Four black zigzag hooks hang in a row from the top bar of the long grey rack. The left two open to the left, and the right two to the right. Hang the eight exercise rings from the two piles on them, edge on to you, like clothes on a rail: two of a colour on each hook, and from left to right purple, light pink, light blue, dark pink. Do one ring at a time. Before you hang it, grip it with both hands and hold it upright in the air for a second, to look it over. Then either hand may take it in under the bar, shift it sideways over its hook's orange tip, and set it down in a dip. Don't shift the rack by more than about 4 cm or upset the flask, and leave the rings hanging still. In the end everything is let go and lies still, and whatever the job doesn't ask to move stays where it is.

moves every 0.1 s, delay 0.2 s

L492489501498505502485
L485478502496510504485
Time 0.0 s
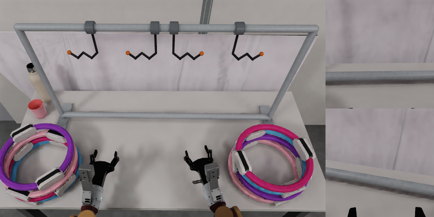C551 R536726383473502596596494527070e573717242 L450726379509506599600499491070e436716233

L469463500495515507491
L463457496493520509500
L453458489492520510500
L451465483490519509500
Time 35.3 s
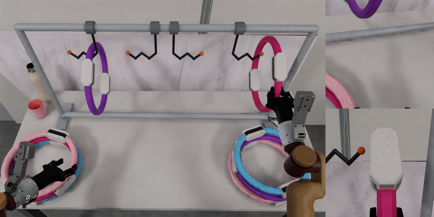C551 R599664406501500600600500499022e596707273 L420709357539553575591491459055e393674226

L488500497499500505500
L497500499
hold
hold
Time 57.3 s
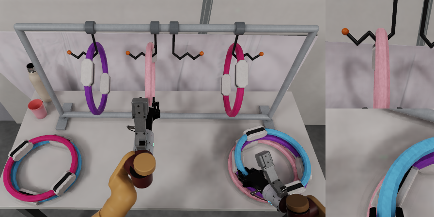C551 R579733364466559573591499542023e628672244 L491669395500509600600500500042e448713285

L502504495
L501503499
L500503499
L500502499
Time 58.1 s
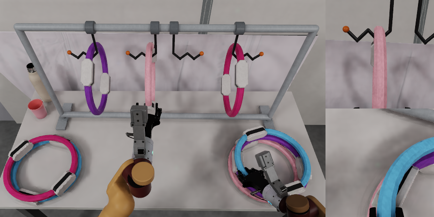C551 R578733364466559573591499542023e628672243 L492670392501509600600500499055e446714283

hold
hold
R500485500 L505507501498502495500
R500471500 L510515501497505490500
R487454494502498508490 L516526501494509485500
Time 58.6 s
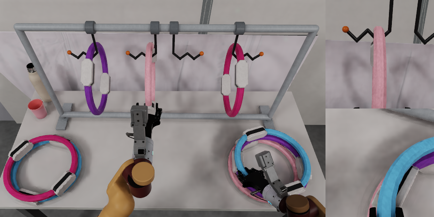C551 R578732363466559573591501542023e627672242 L492670392503509600600497498055e446715282

R474446486503497518490 L519533501492511481500
R469449480502495525490 L520535500492511479500
R469454478502494527490 L520535499492511479500e495506481
R470458479503493526490 L519535498491511479500e494505483
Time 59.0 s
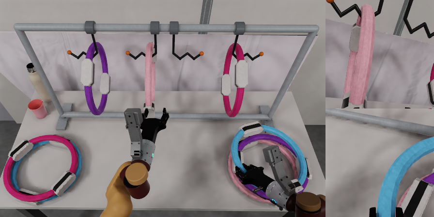C551 R568712357448549570585522547023e625673235 L501680392521513597594470483055e447717276

R469459479503492526490 L517534498491510480500
R471458483504491526490 L518534496491510479500
R473457486505491526490 L519534495491510479500
R479461494505492526490e492519506 L517534494491509479500
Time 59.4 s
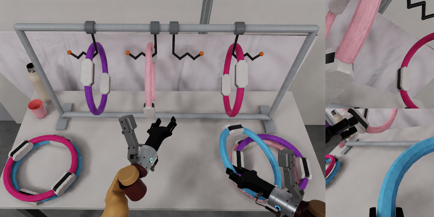C551 R555694347425521563563552558023e620679228 L510693391542512590575440473055e446719269

R484465499505492527490e493522513 L517533493491509479500e498502488
R491469508506493527490 L517533492490509479500e497501490
R495472514506494527490 L517533491490509480500
R497474521506494527490 L517532490490508479500
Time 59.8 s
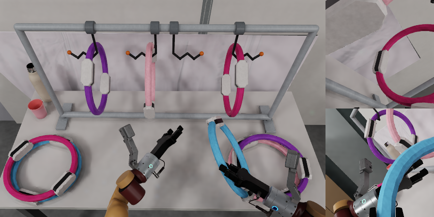C551 R547679345416486553531568567023e616686232 L519704388558505581548417472055e448720263

R497474524507494528490 L518531490490508478500
R498477524507495524490 L516528490490507481500e502501497
R498480522506496519490 L512524491492505485500e498500500
R499485517505497514490 L509516493495504490500
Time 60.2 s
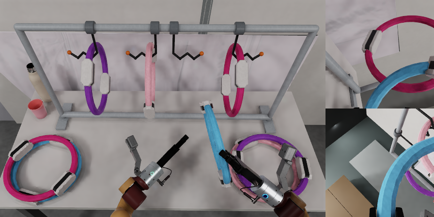C551 R546670353425451544498569572023e611697244 L526715384567495574515403479055e450721261

R499489512504497510490 L508512496496503493500
R499494507502498505490 L505505498498501496500
R500496503 L502502499e497500502
R501498501 Le496499502
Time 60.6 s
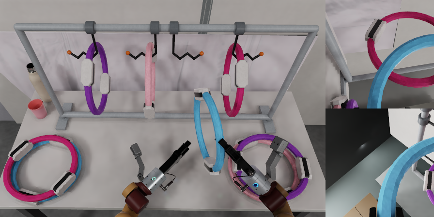C551 R545666358432438539485565575023e605704253 L529719383569491572504401483055e450721261

hold
hold
hold
hold
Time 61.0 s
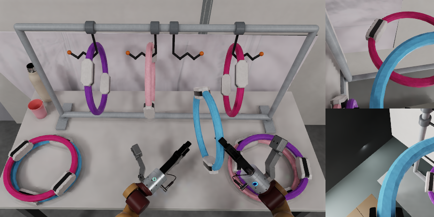C551 R545665358432438539485564575023e605704254 L529720382569491572504401484055e449721262

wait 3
L512501506502500501500
L523502511504500501500
L527500512
L525501511e508495522
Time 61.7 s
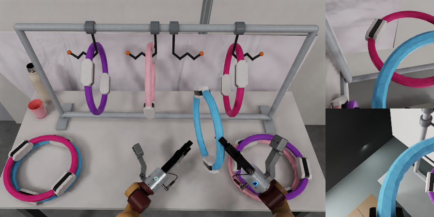C551 R546665358432438539485564575023e605704254 L533719385569489572504402480055e451721265

L519499508e502495519
L514500505
L505501503500500500460
L502500500500500500460
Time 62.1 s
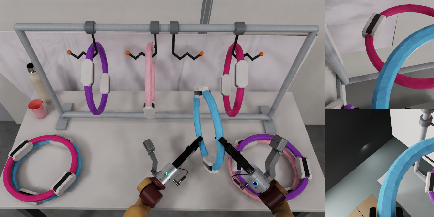C551 R546665358432438539485564575023e605704254 L541720389569489571505402480055e454719271

L500501500500500500460
L500500500500500500476
L500500500500500500478
L501500500500500500478
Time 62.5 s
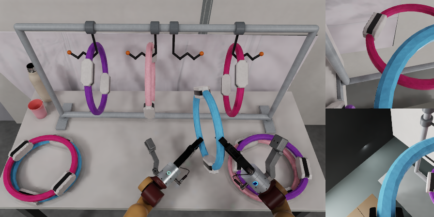C551 R546665358432438539484564575023e605704254 L541720389569489572505402480022e455719272

L501500500500500500478
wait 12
R499500500499500500522
R499500500499500500522
R500500499500500500519
R500501499500500500505
hold
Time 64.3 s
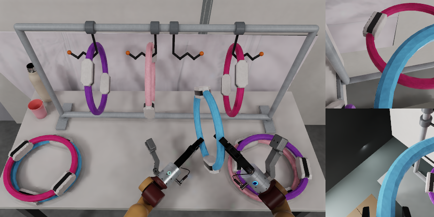C551 R545665358432438539485564575041e605704254 L542720389569489571505402480022e455719272

hold
hold
R513505498501500500513
R526510496502500500513
R540522494503504497508
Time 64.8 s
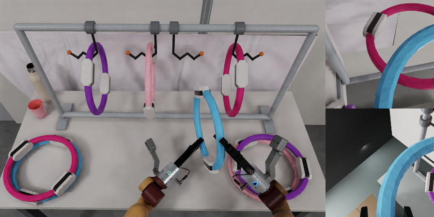C551 R547665357432437538484563576048e606704253 L542720389569489571505402480022e455719272

R547529492505508495500
R530528494504516490500
R509524496504522486500
R494518493504523485500
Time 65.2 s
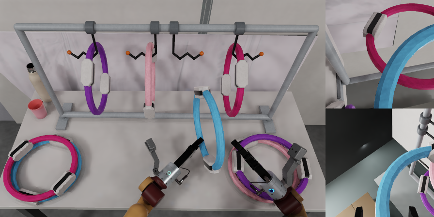C551 R562675356432440543500559581055e607701248 L542720389569489572505402480022e455719272

R489516493503523486500
R486513491503522486500
R486512490503522486500
R487511487503523486500e473500462
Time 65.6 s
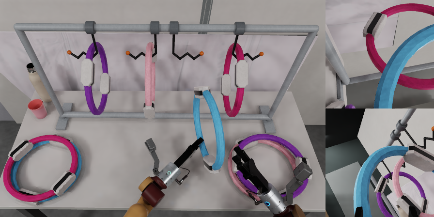C551 R559682354437452562540548578055e603701234 L542720389569489572505402480022e455719272

R488512485503523487500e469499462
R490511484503523487500
R490512483502522487500
R492512482503522488500
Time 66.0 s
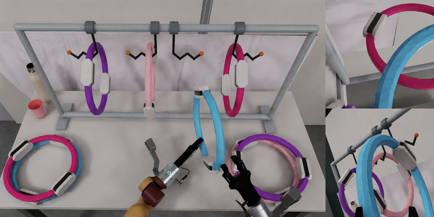C551 R554687349452461578574530561055e593700219 L542720389569489572505402480022e455719272

R493512481503521489500
R494510485503520489500
R495507488503520489500
R495500503503515493500
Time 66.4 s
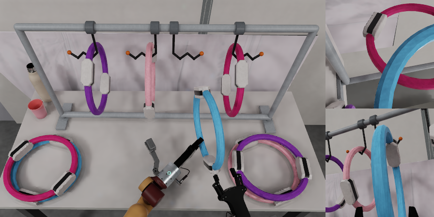C551 R551692342469464588593509536055e578698209 L542720389569489572505402480022e455719272

R495494516502511496500
R496489524502506498500e503517519
R496486526e518518523
R493489521
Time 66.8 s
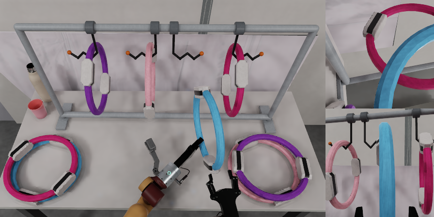C551 R550691346483463591598501519055e566701208 L542720389569489572505402480022e455719272

R496491515
R499496508500500500460
R500498503500500500460e507502504
R500499501501500500460e507500502
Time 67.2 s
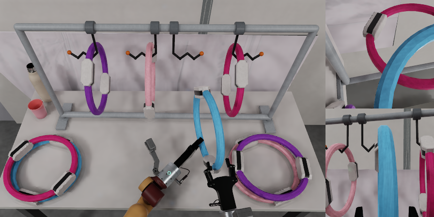C551 R548688352481463591598500520044e570705214 L542720389569489572505402480022e455719272

R499498500501499500475
R499498500500499501479
R499498500500500501479
R499499500501500500479
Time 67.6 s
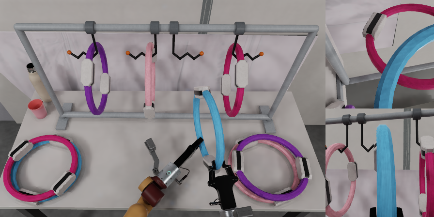C551 R548688353481463591598500520022e571705214 L542720389569488572505402480022e455719272

hold
hold
hold
hold
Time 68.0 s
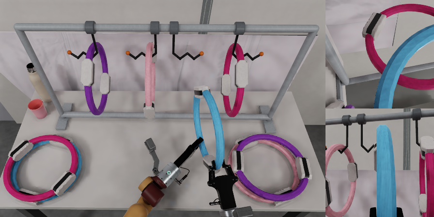C551 R548688353481462591598500520022e571705214 L542719389569488572504402480022e455719272

L500501499500500500522
L500501499500500500522
L500501499500500500519
L499501500500500500505
hold
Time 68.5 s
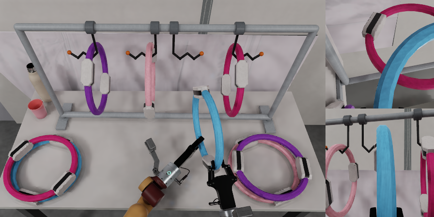C551 R547688353481462591598500521022e571705215 L542719389569488571504402480042e455719272

hold
hold
L487502493500500500512
L474502487500500500512
R503496510498501503490 L455503485500499503508
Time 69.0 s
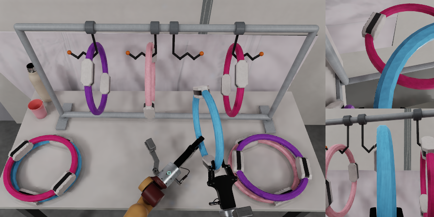C551 R548688353481462591598500521022e571706215 L540719388569488571504402479047e452719270

R505493521496501505490e507509516 L443502485500498506500
R507484534495501508490e507516529 L436503491499496512500
R507480542493501510490 L437502495499495516500
R508475545493502510490 L437498499500494520500
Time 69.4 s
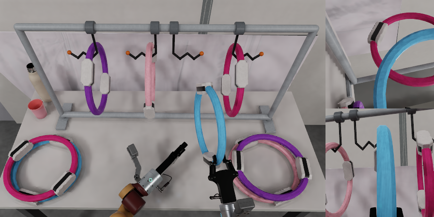C551 R550687361485468594598508519022e571709222 L519722381568497573515403482055e438718261

R507473545493502509490 L437499501499494523500
R505472544493502506490e503516555 L437497502499494524500
R504471543493503504490e506511560 L437497502499493525500
R499472542492502499490 L437497501499493526500
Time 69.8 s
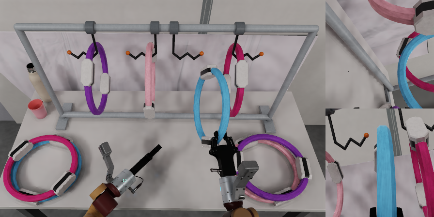C551 R553680380492481598597523513022e569716240 L492723381559520579547412487055e421712255

R497472541491502497490 L437496501499493526500
R495470539490503493490 L437495500498493525500
R492469538490504490490e503488572 L437494498497493525500
R492471532493503489490e507484561 L437493497497493525500
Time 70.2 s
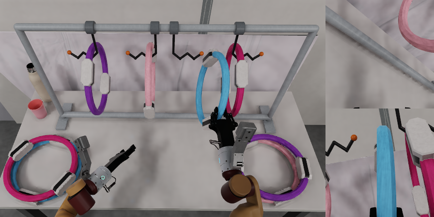C551 R552672396496497600598518505022e569717265 L466723380538542582577436498055e408703252

R492475526494502487490 L437492496497493525500e482480497
R495483517495502490490 L438491494497493525500e484480497
R495487512497501493490 L438490493496493525500
R497494506498501497490 L447490493496494521500
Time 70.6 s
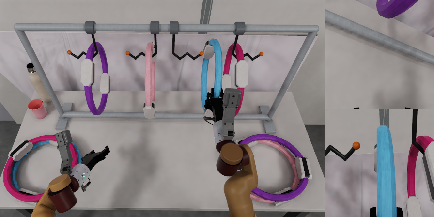C551 R549664407500508600600503500022e569713284 L439721377511557581594468510055e399694251

R498497502 L457490494497495517500
Re510498501 L470494495498497512500
Re513497501 L478495496499498509500
L489498498499499504500
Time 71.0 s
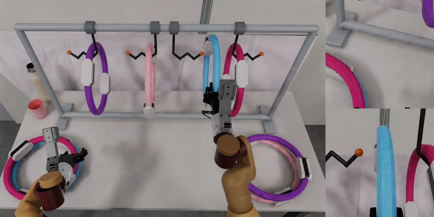C551 R548662408501509600600501499022e569710289 L421718374489562578598494518055e394687250

L497499499
hold
hold
hold
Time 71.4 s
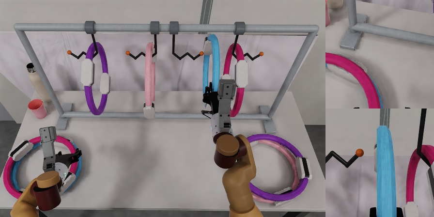C551 R548662408501509600600500499022e571710290 L418717373486562577598498519055e393685250

hold
hold
hold
hold
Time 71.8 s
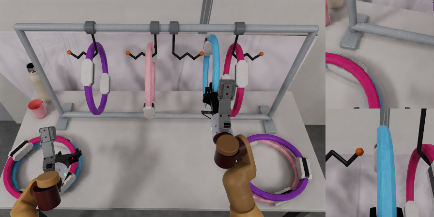C551 R548662408501509600600500499022e571710290 L418717373487562577598498519055e393685250

R489500501 L499511503500500501500
R477501502 L498523505500500503500
R460500502 L498527504
R453500502500499500490e481496511 L498523503499500501500
R448499501e482494512 L498512502
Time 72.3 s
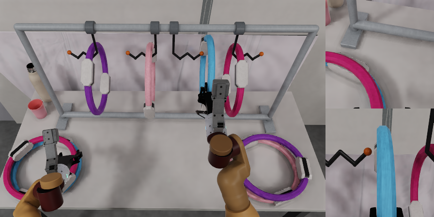C551 R541662409503509600600499497022e567709292 L417724374485562577598500519055e394686250

R449499501 L500504501
R461508501
R474518501
R490523500e510502497
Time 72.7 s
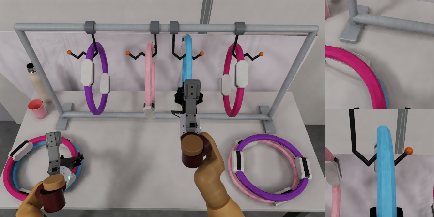C551 R522663408501508600600500499022e561708294 L417727374485562577598501519055e394687251

R494522499e516501498
R500514500
R499509500
R500506500
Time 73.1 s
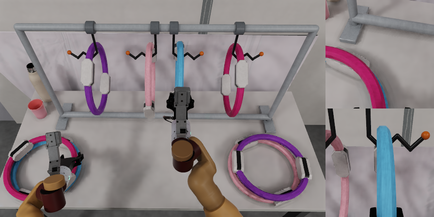C551 R519670408501509600600500499022e562708294 L417727374485562577598501519055e394687251

R500504500e506499501
R500502500e505499501
hold
hold
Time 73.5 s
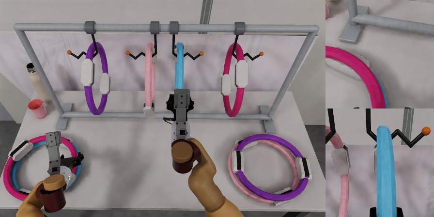C551 R519671408501509600600500499022e564708294 L417727375485562577598501519055e395687251

hold
hold
hold
R499501500500499500515 L499512502500501500500
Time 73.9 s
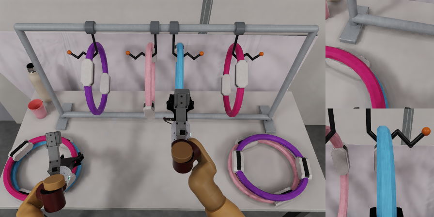C551 R519671408501509600600500499022e564708294 L417727375485562577598501519055e395688251

R499501500500499500515 L499525504499502500500
R500501500500500500513 L499531503
Re509496504 L499528503
Re510496505 L499520502
R501498500 L499514501
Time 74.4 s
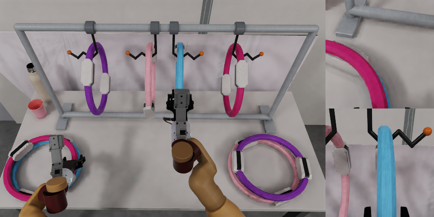C551 R519672408500509600600501499036e565708294 L416737376486562577599501517055e396689251

R500499490 L499506501500500500460
R499499480 L500503500500500499460
R498499469 L501500501500500499460
R498499463e510507485 L500500500500500500476
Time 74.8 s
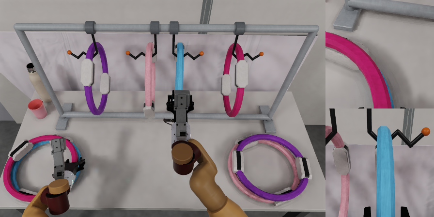C551 R519671405501508600600500499036e567708293 L416741377486563577599501517024e397691252

R497499467500500500520e511505488 L500500500500500500478
R497500474500499499520 L499500499500500500478
R497502486499499500514 L499500499500500500478
R499503495
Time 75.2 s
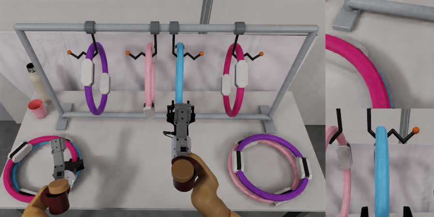C551 R519669392501508600600499499053e569711288 L416740377486563577599500517023e397691252

R499502499
R499502499
hold
hold
hold
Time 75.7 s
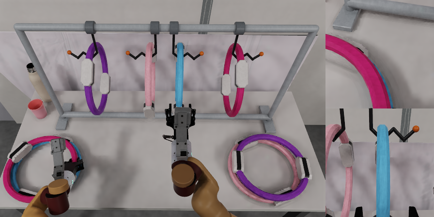C551 R519670391501509600600500499056e569711287 L416741377486563577599500517023e397691251

hold
hold
hold
R500506497502498501500 L500486500
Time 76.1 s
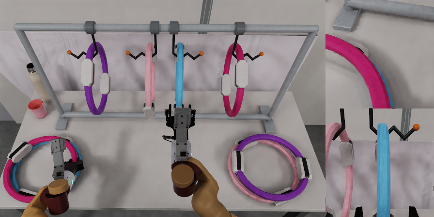C551 R519670391501509600600500499056e571711286 L416741377486563577599500517023e397690251

R501512494503496501500 L501472500
R501523488504495501500 L519458504508499497490
R501526485505493503500 L537453506516498494490
R501531483505492502500 L552459502519498490490
R503529482505493501500 L556464498520498488490
